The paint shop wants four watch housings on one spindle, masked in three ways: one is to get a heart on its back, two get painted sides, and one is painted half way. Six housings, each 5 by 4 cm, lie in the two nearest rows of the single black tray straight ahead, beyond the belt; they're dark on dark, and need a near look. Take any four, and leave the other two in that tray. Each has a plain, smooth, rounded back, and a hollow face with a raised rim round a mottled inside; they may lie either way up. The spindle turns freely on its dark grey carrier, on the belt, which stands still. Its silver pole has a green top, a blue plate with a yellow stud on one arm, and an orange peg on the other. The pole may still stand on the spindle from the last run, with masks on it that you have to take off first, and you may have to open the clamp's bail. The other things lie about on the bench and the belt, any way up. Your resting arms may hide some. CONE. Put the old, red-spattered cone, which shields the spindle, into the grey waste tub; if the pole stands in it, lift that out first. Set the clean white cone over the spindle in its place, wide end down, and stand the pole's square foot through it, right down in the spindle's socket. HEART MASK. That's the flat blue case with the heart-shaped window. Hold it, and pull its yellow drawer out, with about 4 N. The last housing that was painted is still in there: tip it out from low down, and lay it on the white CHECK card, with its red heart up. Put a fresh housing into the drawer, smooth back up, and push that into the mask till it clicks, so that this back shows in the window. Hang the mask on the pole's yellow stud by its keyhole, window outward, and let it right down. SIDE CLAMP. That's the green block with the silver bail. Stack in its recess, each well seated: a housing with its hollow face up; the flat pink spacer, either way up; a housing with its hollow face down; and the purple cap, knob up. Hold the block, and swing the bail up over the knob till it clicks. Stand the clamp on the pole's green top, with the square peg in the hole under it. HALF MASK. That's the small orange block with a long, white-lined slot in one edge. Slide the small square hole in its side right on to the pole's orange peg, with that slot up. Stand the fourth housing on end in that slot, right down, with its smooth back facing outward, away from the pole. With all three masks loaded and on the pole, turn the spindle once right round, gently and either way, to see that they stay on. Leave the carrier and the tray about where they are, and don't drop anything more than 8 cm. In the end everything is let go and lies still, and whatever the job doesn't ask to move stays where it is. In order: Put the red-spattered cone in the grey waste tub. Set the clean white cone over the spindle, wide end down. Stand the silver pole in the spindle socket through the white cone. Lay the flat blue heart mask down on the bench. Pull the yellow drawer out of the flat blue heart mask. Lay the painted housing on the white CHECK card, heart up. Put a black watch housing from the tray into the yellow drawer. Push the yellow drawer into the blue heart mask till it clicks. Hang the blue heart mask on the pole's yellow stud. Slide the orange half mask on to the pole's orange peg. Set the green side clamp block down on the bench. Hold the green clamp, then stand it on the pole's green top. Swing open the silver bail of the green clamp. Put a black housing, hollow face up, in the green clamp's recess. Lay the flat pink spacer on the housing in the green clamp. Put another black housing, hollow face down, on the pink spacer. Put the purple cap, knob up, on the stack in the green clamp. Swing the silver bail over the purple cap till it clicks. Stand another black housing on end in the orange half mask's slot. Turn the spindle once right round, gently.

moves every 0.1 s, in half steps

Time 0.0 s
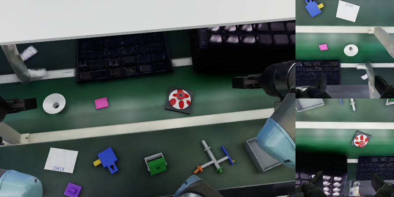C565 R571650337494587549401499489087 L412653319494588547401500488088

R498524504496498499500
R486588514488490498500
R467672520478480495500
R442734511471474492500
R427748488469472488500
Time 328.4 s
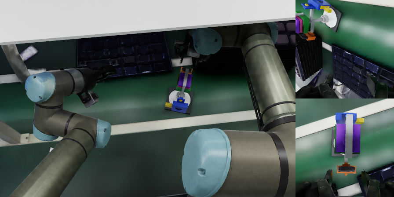C565 R540707389498600495402499521056 L464700369544571555422561484065

L493564493
L496520498
hold
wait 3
R512504498499510506500
R546514488495534520500
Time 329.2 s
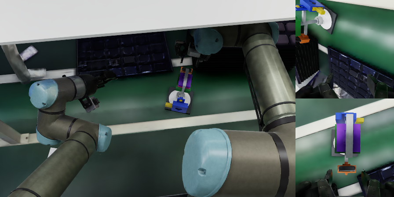C565 R542707389495600495403496525056 L464705369544571555422561484065

R588524477489568535500
R615524471486592549500
R619516469485598553500
R602506473490588547500
R569500483492560533500
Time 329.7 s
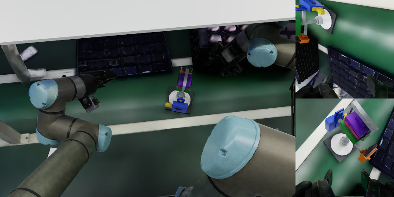C565 R565710383459591502445473579056 L464706369544571555422561484065

R531500492496528516500
R508502499498508504500
R498504498
hold
R498502498
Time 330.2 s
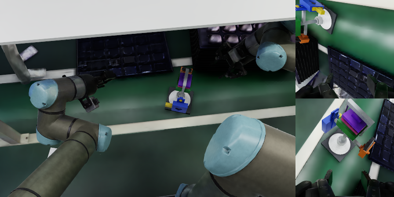C565 R568710383455589504452472583056 L464706369544571555422561484065

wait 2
R476518497499508506500
R427552486496528518500
R382576475492546529500
R391564470490542527500
R442532482494522515500
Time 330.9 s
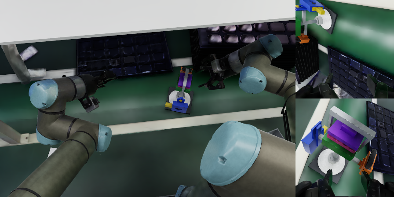C565 R551721378445582512477471593056 L464706369544571555422561484065

R484506496499506504500
hold
hold
hold
hold
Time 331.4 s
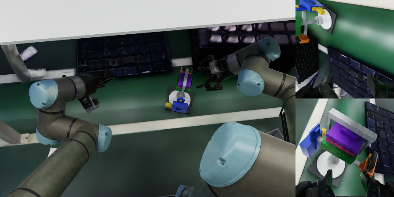C565 R550721378444582513478471593056 L464706369544571555422561484065

R500498500500500500460
R500500500500500500460
R500500500500500500460
R500500500500500500460
R500498500500500500474
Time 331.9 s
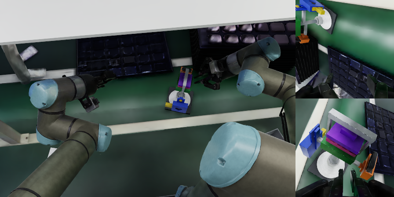C565 R550721378444582513478471593011 L464706369544571555422561484065

R500498500500500500485
R494508501500500500493
R487520504
R483526504
R484526502
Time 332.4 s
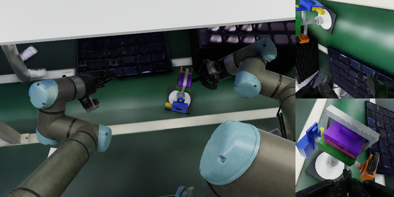C565 R548724379444582513478471593000 L464706369544571555422561484065

R484526502
R484526502
R484526502
R482526502
R484524502
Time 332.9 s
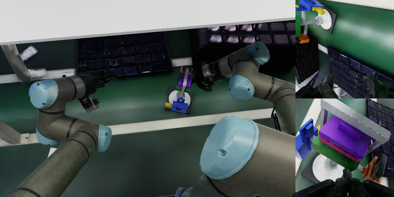C565 R544729380444582513478471593000 L464706369544571555422561484065

R485516504498482500500
R487508506498466500500
R487502510500454500500
R485502510500454500500
R485502508500454500500
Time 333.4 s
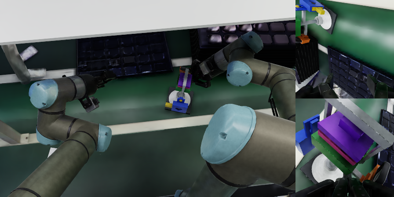C565 R541730381443582497454471584000 L464706369544571555422561484065

R483502508500452500500
R483504504500454500500
R483502504500452500500
R484504502498454500500
R484502502500452500500
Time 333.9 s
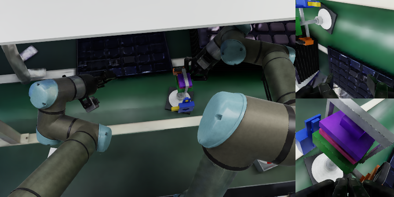C565 R537730382448582476426471561000 L464706369544571555422561484065

R482504502500454500500
R484502500500454500500
R482502498498454500500
R484502496500454500500
R482504496500452500500
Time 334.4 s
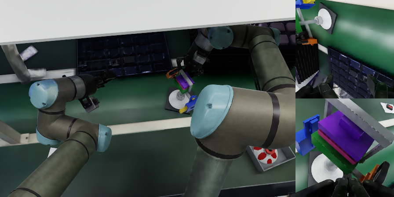C565 R534730382460582459409471531000 L464706369544571555422561484065

R485504494500454500500
R483502494498452500500
R485502492498454500500
R485502492500452500500
R487504488500454498500
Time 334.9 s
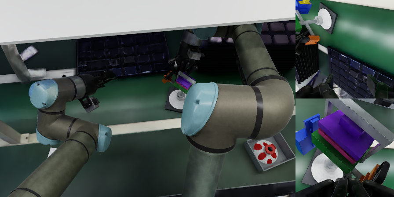C565 R530730381478582447404471496000 L464706369544571555422561484065

R485502488500452500500
R487504488498454500500
R487502488500454500500
R490504487500454500500
R490502485500452500500
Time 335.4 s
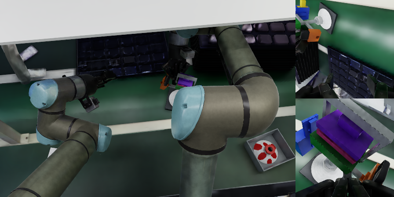C565 R527730378498582443412471462000 L464706369544571555422561484065

R492502485498452500500
R494502483500454498500
R494502485500454500500
R496502483500454500500
R496500483500452500500
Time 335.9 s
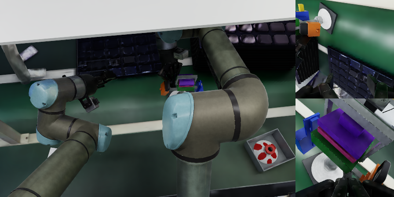C565 R526731374519582446432471432000 L464706369544571555422561484065

R498500482500454500500
R498500482500452500500
R500498482500454500500
R500498482500454498500
R502498482500454500500
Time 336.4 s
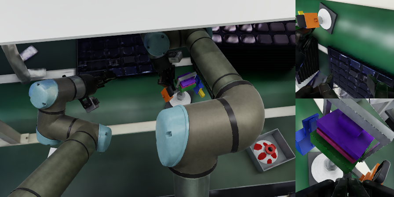C565 R526731370537582457461472412000 L464706369544571555422561484065

R502500482500452500500
R506500483500452500500
R506500485500454498500
R508500485500454500500
R508500485500456500500
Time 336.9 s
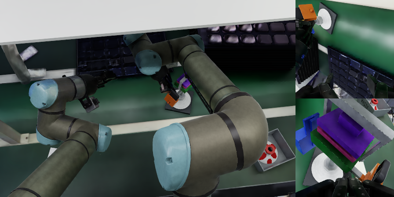C565 R527731367550582473495472404000 L464706369544571555422561484065

R505500491500470500500
R505500493500474498500
R507500493500472500500
R507498489500470500500
R507498491500472500500
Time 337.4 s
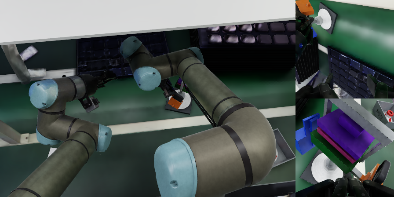C565 R529731365555582486517472406000 L464706369544571555422561484065

R507500493500474498500
R507500493498474500500
R507500495498478500500
R507498495500480500500
R507500495500482498500
